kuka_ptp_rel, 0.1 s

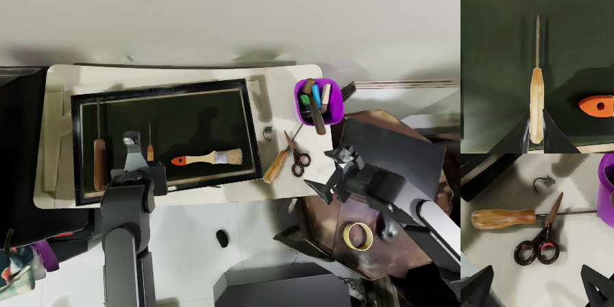R joints -57 10 58 -57 -50 9 51, 618 9 174, 44 46 -77, 72 -70 -1, 92. L joints 60 -37 -46 41 57 -4 -59, 652 430 193, 49 -2 -87, -1 -100 2, 12. Camera 562 302 768, 18 -11 -98, -9 -99 10

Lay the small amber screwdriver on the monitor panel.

R: PTP_REL {A1 -0.03, A2 0.09, A3 -0.03, A4 0.08, A5 -0.05, A6 0.15, A7 -0.05}
R: GRIP(93.4)
L: GRIP(4.5)
